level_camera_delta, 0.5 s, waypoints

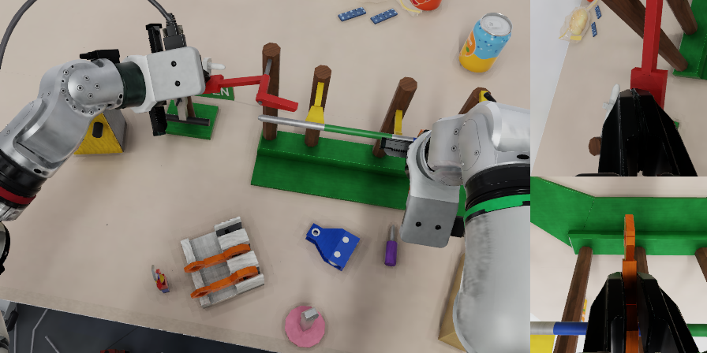R 191 511 273, 9 93 35, -98 3 18, 9. L -80 464 384, 65 53 54, 16 60 -78, 0. Camera 662, 0 89 46, 100 0 0

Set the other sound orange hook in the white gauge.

R478494504502500503491 L500500500500500500500
